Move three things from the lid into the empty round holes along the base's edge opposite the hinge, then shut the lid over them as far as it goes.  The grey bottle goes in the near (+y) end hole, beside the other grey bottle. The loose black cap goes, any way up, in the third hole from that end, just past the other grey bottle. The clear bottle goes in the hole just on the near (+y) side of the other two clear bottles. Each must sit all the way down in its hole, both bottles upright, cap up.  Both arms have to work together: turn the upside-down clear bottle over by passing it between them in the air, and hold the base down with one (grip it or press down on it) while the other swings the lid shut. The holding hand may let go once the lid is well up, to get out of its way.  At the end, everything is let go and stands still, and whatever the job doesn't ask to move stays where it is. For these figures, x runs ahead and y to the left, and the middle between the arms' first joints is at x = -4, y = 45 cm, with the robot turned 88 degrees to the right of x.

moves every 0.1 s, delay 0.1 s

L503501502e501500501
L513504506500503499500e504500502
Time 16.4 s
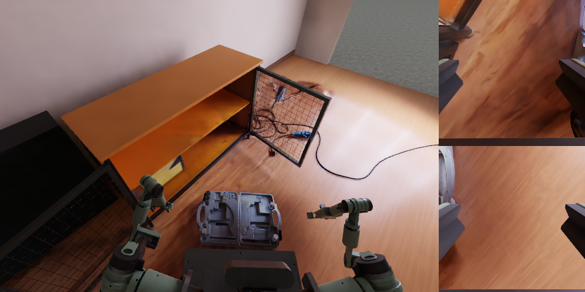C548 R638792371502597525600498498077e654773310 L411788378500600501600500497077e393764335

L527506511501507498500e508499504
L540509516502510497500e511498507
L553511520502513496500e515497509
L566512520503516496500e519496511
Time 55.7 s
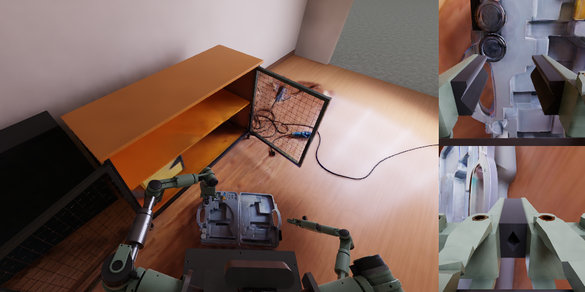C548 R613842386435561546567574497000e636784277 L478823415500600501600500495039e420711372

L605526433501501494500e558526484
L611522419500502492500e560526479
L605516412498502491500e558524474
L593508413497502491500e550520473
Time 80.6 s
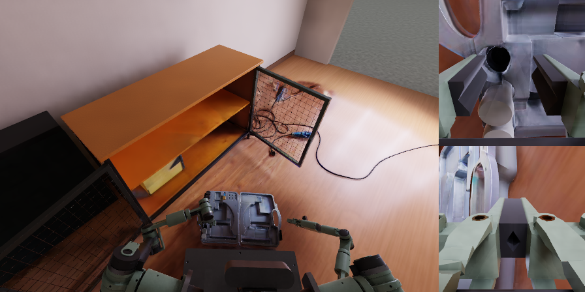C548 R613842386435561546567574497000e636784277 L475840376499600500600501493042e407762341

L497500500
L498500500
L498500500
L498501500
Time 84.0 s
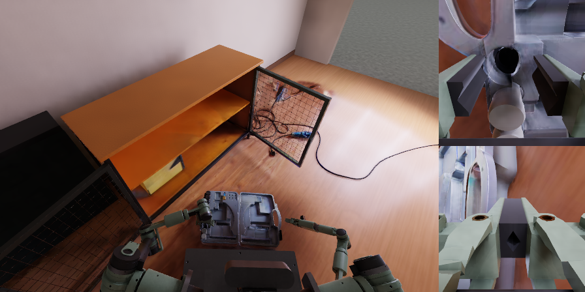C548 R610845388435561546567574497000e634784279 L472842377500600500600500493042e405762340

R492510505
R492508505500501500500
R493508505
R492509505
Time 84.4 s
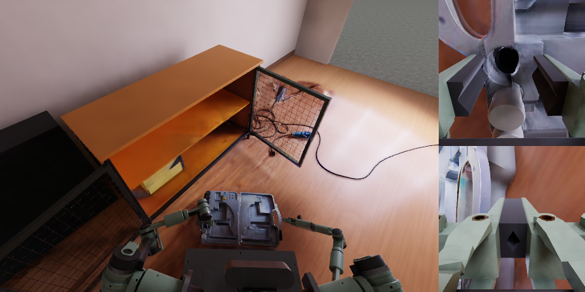C548 R607849391436561547567574496000e632784281 L472842377500600500600500493042e405762340

R492509506
R491509506
R491509506
R492510506
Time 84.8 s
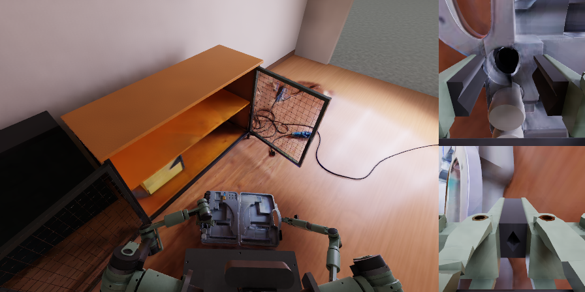C548 R604853393436561547567574496000e630784283 L472842377500600500600500493042e405762340

R493508504
R497488502499500500500
R501471501498499499500
R501463501499498496500
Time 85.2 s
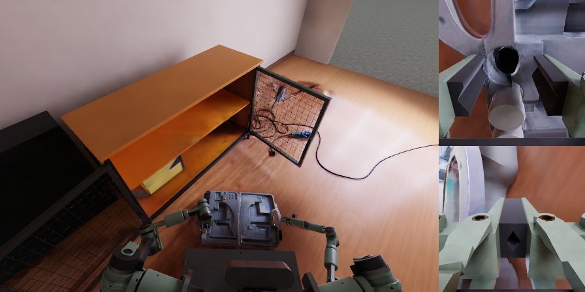C548 R601852394436561546567574495000e629784285 L472842377500600500600500493042e405762340

R500460500498497496500
R496456500497497496500
R493452501498497495500
R488451501498496495500
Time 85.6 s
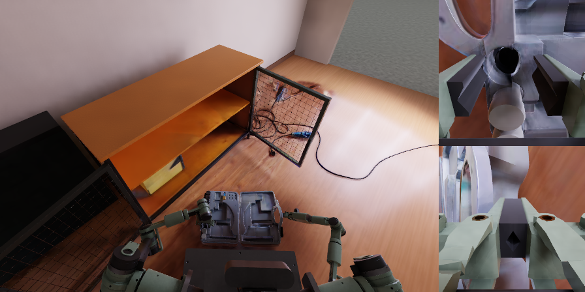C548 R601834394438567541572569494000e631784287 L472842377500600500600500493042e405762340

R485451502497496495500
R481451502498497495500
R477452502498497495500
R472455502498498496500
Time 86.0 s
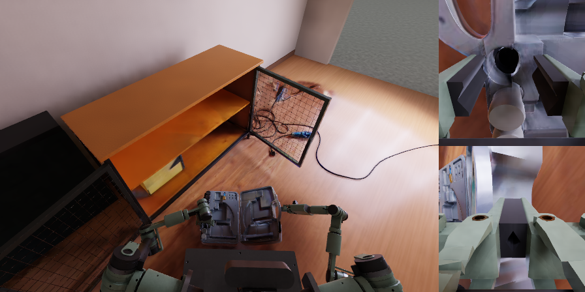C548 R595816395441573535576564494000e631783295 L472842377500600500600500493042e405762340

R469455503498498497500
R465457503498498497500
R462460502499498497500
R458463503499497497500
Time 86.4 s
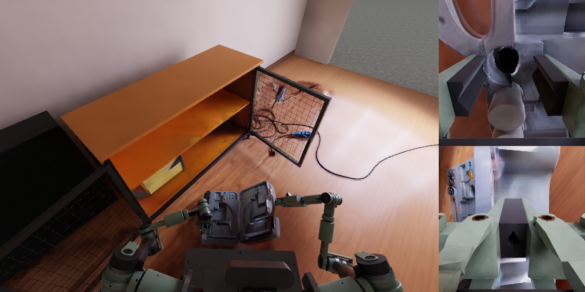C548 R580795396445578530580559493000e624778311 L472842377500600500600500493042e405762340

R455466503498498496500
R468476503
R483488502
R488493500499499499500
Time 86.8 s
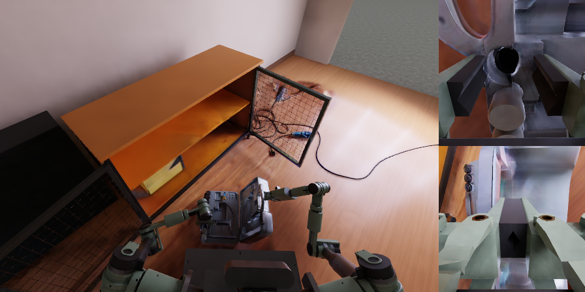C548 R564783397447580528582556495000e614772323 L472842377500600500600500493042e405762340

R489494501
R487493501
R487493501
R487492501500500499500
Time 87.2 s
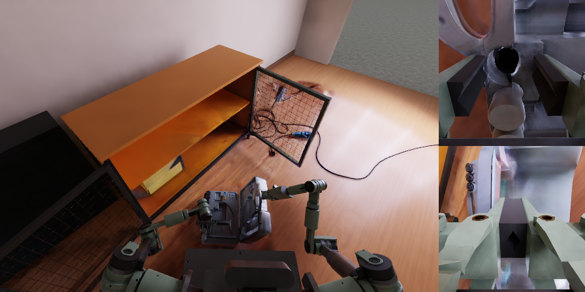C548 R561781397448581527583555494000e611770325 L472842377500600500600500493042e405762340

R490494500
R489495500500499499500
R487495501
R487495501
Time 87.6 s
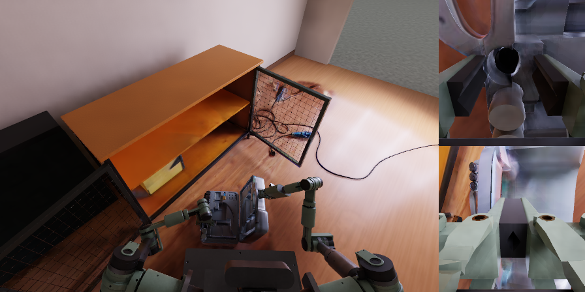C548 R555778398449582526584554495000e607768328 L472842377500600500600500493042e405762340

R487495500499500500500
R486495500e497494508
R486494501500500499500e499494508
R487495501
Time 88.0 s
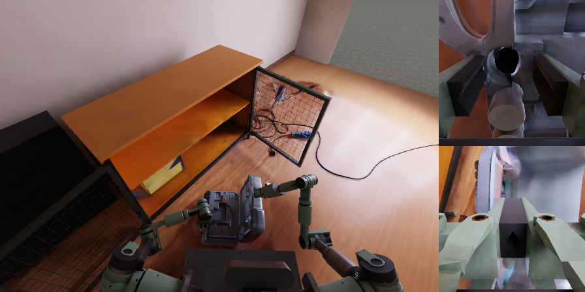C548 R549776398449582525584554494000e604766330 L472842377500600500600500493042e405762340

R489496500500499499500
R489497501
R487497501
R486497500
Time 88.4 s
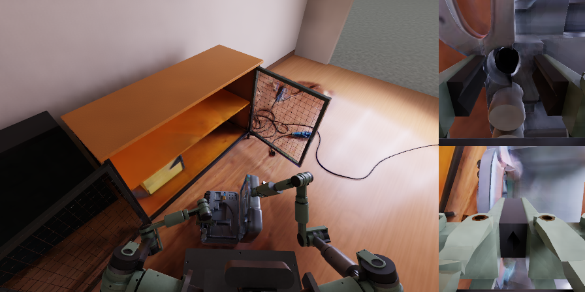C548 R544774398450583525585552495000e602764332 L472842377500600500600500493042e405762340

R486497500e498495506
R485497501500500499500e500494508
R487497501
R487497501
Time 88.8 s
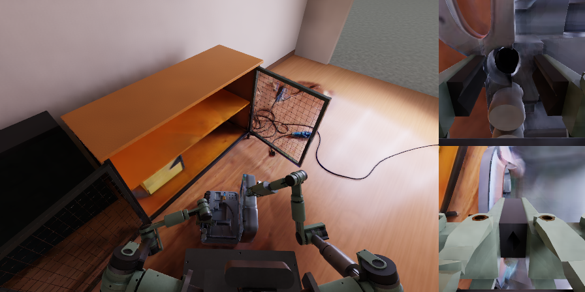C548 R538773398451584524585552495000e601762333 L472842377500600500600500493042e405762340

R488497501
R488498500
R489499501500500499500
R490500501e502496506
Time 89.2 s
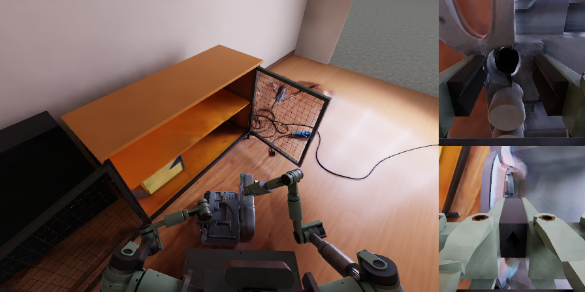C548 R534772399451584525586552495000e598760334 L472842377500600500600500493042e405762340

R491500500e505497506
R493500500
R494499501
R494500501
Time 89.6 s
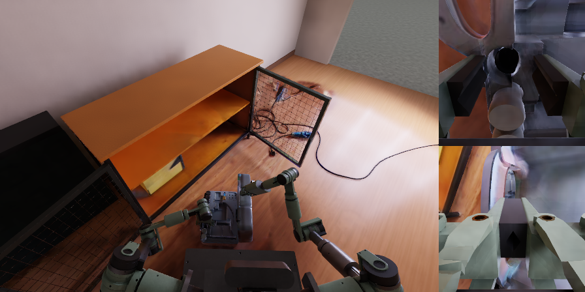C548 R529772399452584525586551495000e598759336 L472842377500600500600500493042e405762340

R494500500
R494500500
R495500500500501499500e505497506
R496499500e506497507
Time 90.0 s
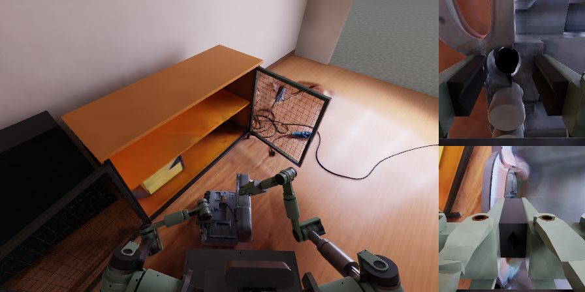C548 R527772399452584525586551494000e597758336 L472842377500600500600500493042e405762340

R496500500
R497500501
R497500500
R497500500
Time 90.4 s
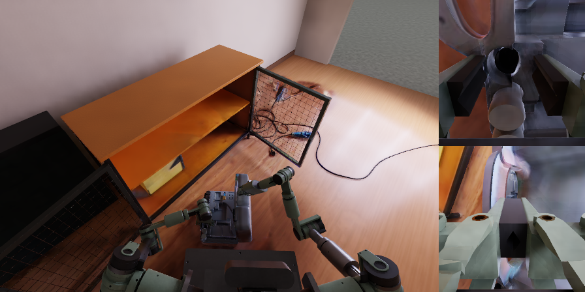C548 R525772399453584525586550494000e598757338 L472842377500600500600500493042e405762340

R497500500
R498500500e505498504
R498500500e506498505
R498499501
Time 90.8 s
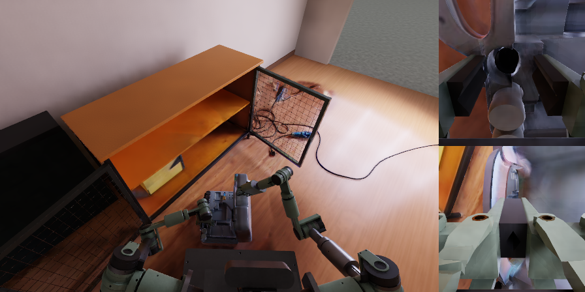C548 R524772399453584525586550494000e598757338 L472842377500600500600500493042e405762340

R498499501
R497500500
R497500500
R498500500
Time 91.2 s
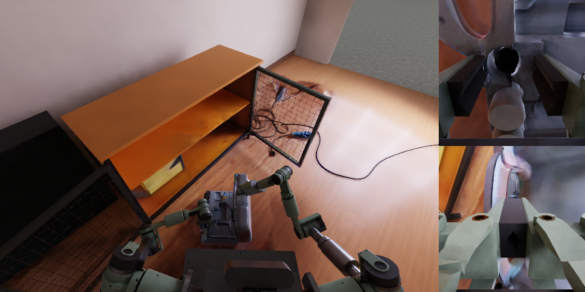C548 R523772400453584525586550494000e598757339 L472842377500600500600500493042e405762340

R498500500
R498500500
Re504498504
Re504499503
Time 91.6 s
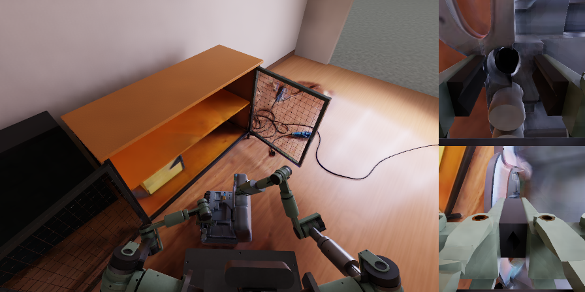C548 R522772399453584525586550494000e598756339 L472842377500600500600500493042e405762340

hold
hold
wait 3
L500483500
L500466500
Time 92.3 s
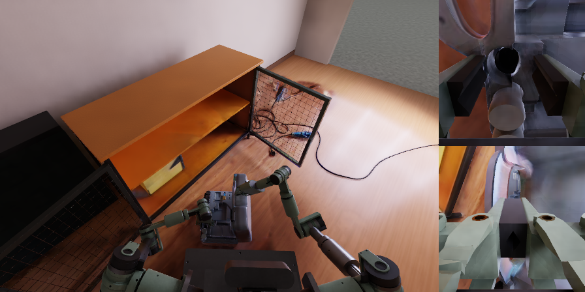C548 R522772399453584525586550494000e599756340 L472841376499600500600500493042e404762340

L504465505504498494460
L508470510509496488460
L508473511510496486471
L508473510510496486491
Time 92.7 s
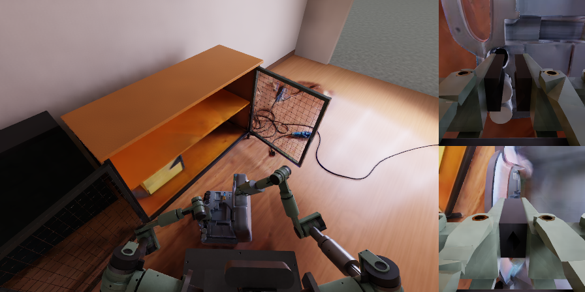C548 R522772399453584525586550494000e599756340 L475827379511599508599489496004e398761339

L508473510510495486500
L508473510509496486500
L507472510509496486500
L507472510510495486500
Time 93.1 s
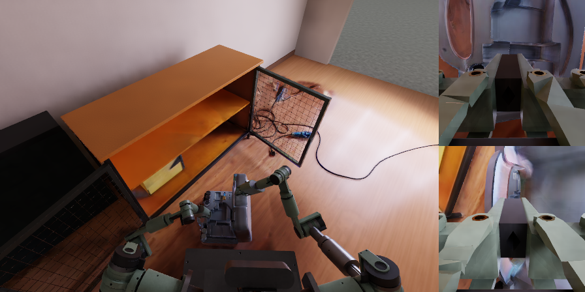C548 R522772399453584525586550494000e599756340 L479814383532592523595468499000e388764331

L507473510510495486500
L508473509510496486500
L508473509509496486500
L508473510509496486500
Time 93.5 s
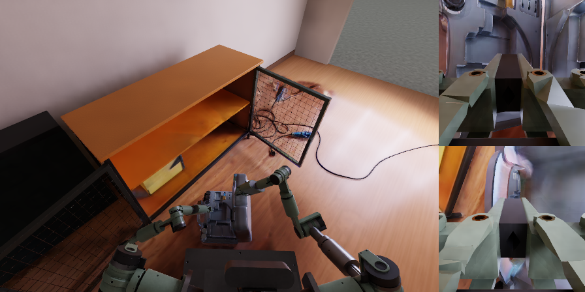C548 R522772399453584525586550494000e599756340 L483802388549578539585448498000e381767320

L508473510510496486500
L508472509510495486500
L504485504505497492500
hold
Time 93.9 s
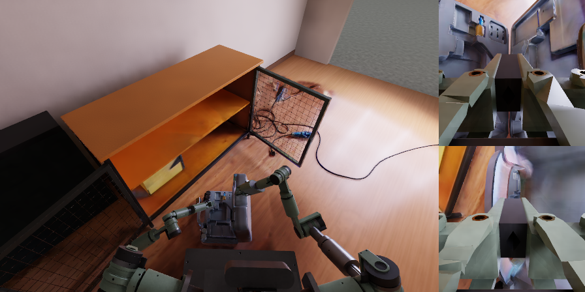C548 R522772399453584525586550494000e599756340 L486791392559562551574433495000e378771309

hold
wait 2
R494501500501500499500
R488503500502500498500
R486503501
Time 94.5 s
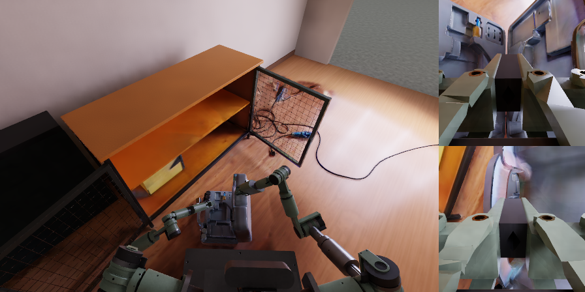C548 R521773400454585526587549494000e598756340 L486790392560560552573432495000e378772307

R486503501502501499500
R487502500502501498500
R486502500
R486502501502501499500
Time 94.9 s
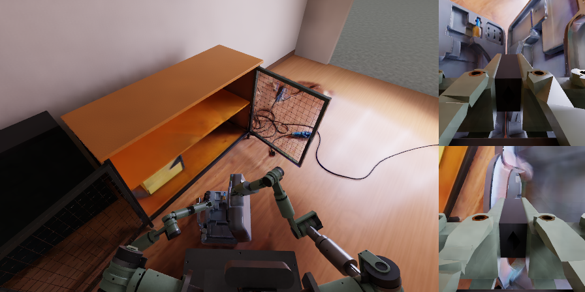C548 R515774400456585528588547495000e594755339 L486790392560560552573432495000e378772307

R488502500
R489504500502500499500e499496503
R488505500502500498500e499496504
R487505500
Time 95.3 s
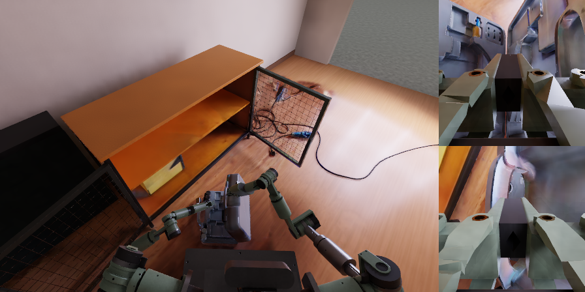C548 R509776400458585531589546496000e591754339 L486790392560560552573432495000e378772307

R487504501501501499500
R487504500502501499500
R487505500502501499500
R487505500
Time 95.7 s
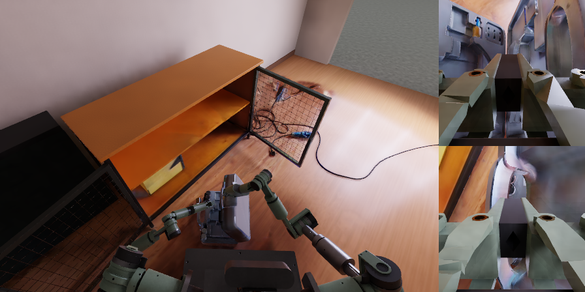C548 R505777401459585533589544496000e589753339 L486790392560560552573432495000e378772307

R487505500502501499500
R487505500e495495502
R488505500501501499500e496494504
R502482493
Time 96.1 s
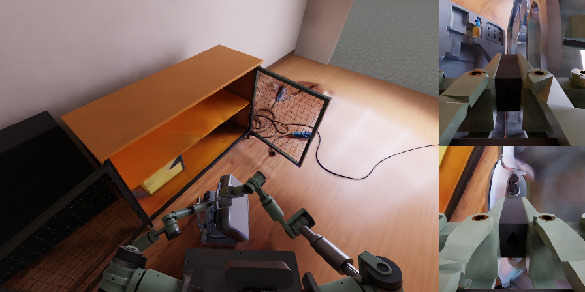C548 R498780401461585535590543495000e586752338 L486790392560560552573432495000e378772307

R516461485
R520456483501499500538
R520456483501500500538
R511475490500500500531
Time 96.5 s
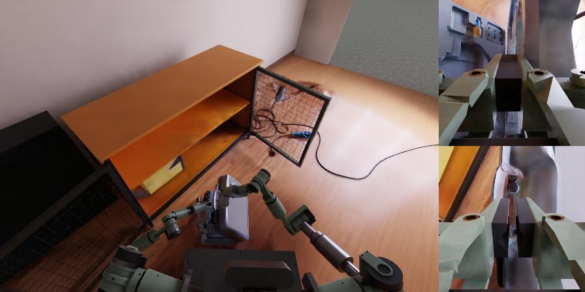C548 R504766394462585536590542495016e586749341 L486790392560560552573432495000e378772307

R502494498500500500512
hold
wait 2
L496504500
L492508500501499499500
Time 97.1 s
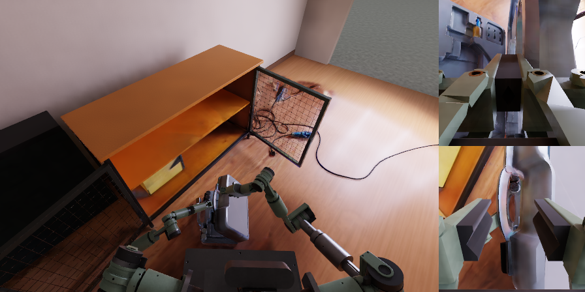C548 R506761393461585536590543496037e585746343 L486790392561560552573431495000e377772307

L489510500
L489511500501499499500
L489509500
L490510499500499499500
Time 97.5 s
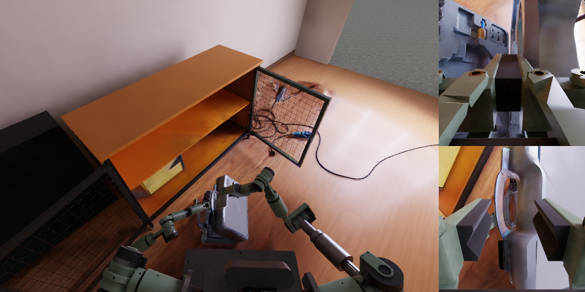C548 R506761393461585536590543495037e585746343 L482793392561558554571430495000e374772301

L490510500501499498500
L494506500
L494507500
L492509500501499500500
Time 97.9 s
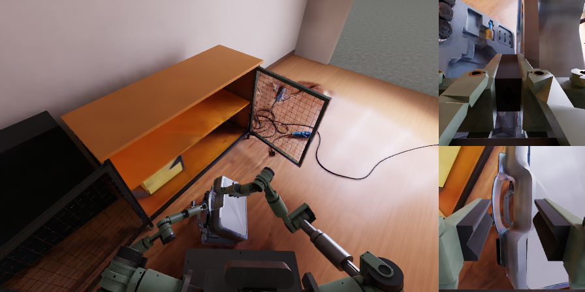C548 R506761393461585536590543495037e585746343 L478797392561557555570429495000e371771296

L491511500501498499500
L491512500
L491511500501499499500
L491511500
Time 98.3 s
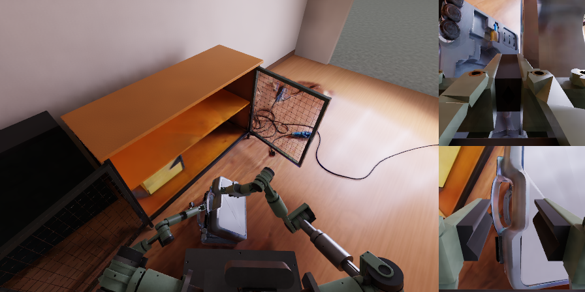C548 R506761393461585536590543495037e585746343 L475801393561555557569428495000e369771291

L491512499501499499500
L494507500
L495508500
L494511500500499499500
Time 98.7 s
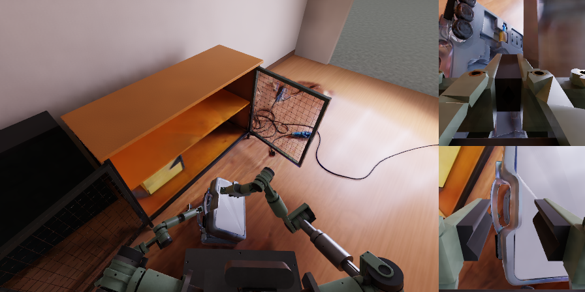C548 R506761393461585536590543495037e585746343 L472805393561554558569427496000e367771287

L493512500501498499500
L492512500
L493512499501499499500
L492512500
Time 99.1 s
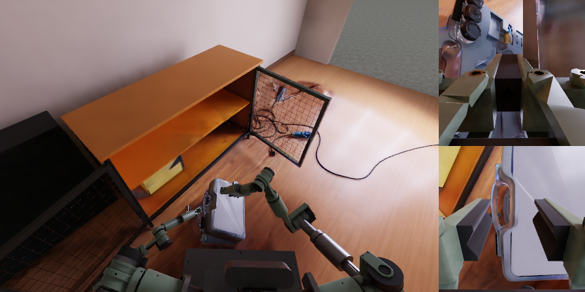C548 R506761393461585536590543495037e585746343 L469810393561552560568426495000e367771283

L492513500501499499500
L496507500
L496507499
L495511500500499499500
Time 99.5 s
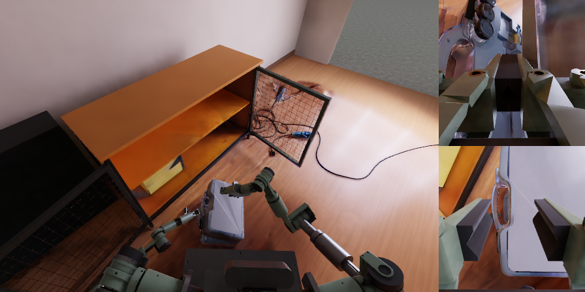C548 R506761393461585537590543495037e585746343 L466815393560551561567426496000e366770280

L494513500
L494512500501499499500
L494512500
L494512500501499500500
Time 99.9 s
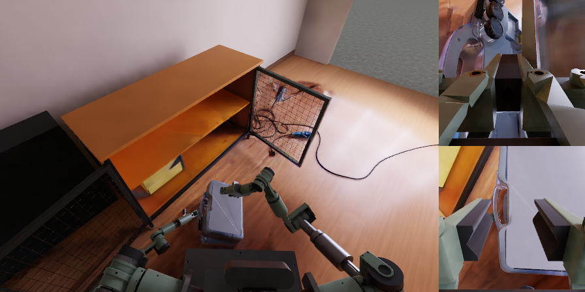C548 R506761393461585537590543495037e585746343 L463820393560550563566425496000e366770278

L494512500
L495513500501499499500
L495513500
L495513500
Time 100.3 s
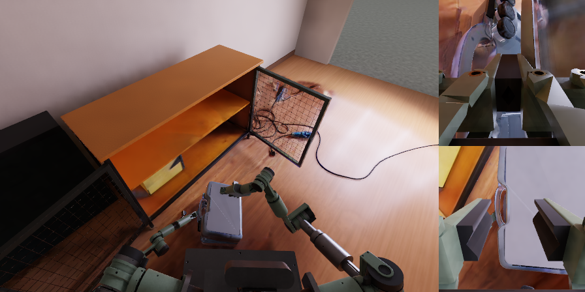C548 R506761393461585536590543495037e585746343 L460825394560548564566425496000e367771276

L496513500501499499500
L496513500
L495513500
L497508500501499500500
